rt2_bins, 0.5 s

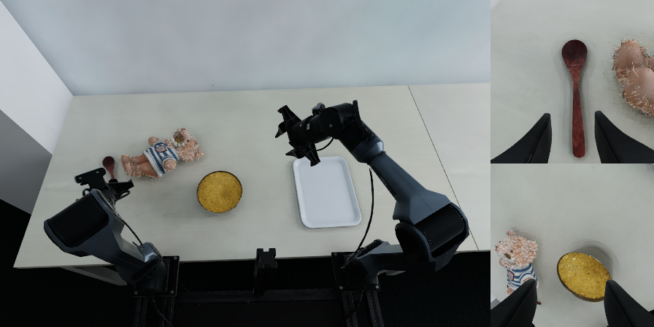R 282 -88 287, 28 37 -89, -75 -50 -44, 49. L 263 471 101, 71 37 -60, 42 -91 -7, 35. Camera -143 22 931, 49 0 -87, -2 -100 -1

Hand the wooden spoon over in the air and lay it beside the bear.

0 128 128 128 128 128 128 128 128 128 127 129 128 127 163
